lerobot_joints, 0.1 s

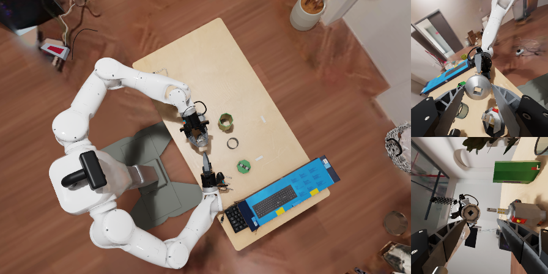R joints -53 -40 14 -70 117 32 61, 417 -80 144, 28 94 18, 15 14 -98, 63. L joints 25 -45 -8 -87 -34 -14 -47, 434 -25 184, -1 -89 -46, -88 23 -42, 52. Camera 388 -162 1407, 6 12 -99, 90 -43 0
{"right_j1.pos": -53.5, "right_j2.pos": -40.1, "right_j3.pos": 14.3, "right_j4.pos": -70.0, "right_j5.pos": 117.1, "right_j6.pos": 32.3, "right_j7.pos": 61.3, "right_grip.pos": 76, "left_j1.pos": 25.2, "left_j2.pos": -45.0, "left_j3.pos": -8.4, "left_j4.pos": -86.7, "left_j5.pos": -34.1, "left_j6.pos": -13.6, "left_j7.pos": -47.3, "left_grip.pos": 62}

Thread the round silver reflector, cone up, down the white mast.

{"right_j1.pos": -49.9, "right_j2.pos": -42.4, "right_j3.pos": 13.5, "right_j4.pos": -64.9, "right_j5.pos": 108.3, "right_j6.pos": 30.3, "right_j7.pos": 66.6, "right_grip.pos": 76, "left_j1.pos": 18.5, "left_j2.pos": -44.9, "left_j3.pos": -7.8, "left_j4.pos": -90.8, "left_j5.pos": -32.3, "left_j6.pos": -2.4, "left_j7.pos": -51.4, "left_grip.pos": 45}
